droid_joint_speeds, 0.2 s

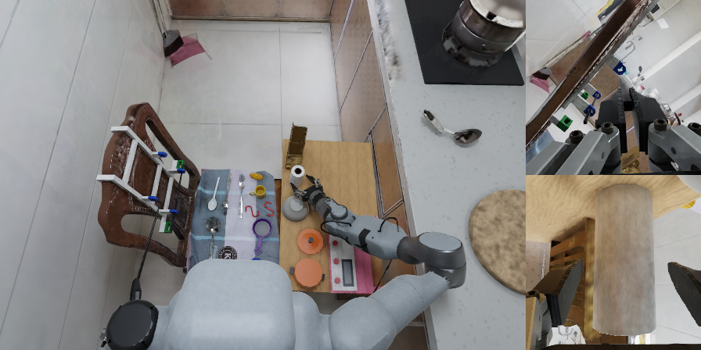R joints 0 37 -83 89 -103 -14 -14, 573 -161 168, 74 45 -50, -52 85 0, 72. L joints 166 -81 -39 -130 -96 -34 66, 113 307 474, 99 11 8, 0 -57 82, 6. Camera 28 -34 1420, 41 2 -91, 5 -100 1

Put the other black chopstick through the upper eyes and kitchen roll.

[-0.02, 0.09, 0.02, -0.10, 0.03, 0.00, 0.02, 0.27, 0.00, 0.00, 0.00, 0.00, 0.00, 0.00, 0.00, 1.00]
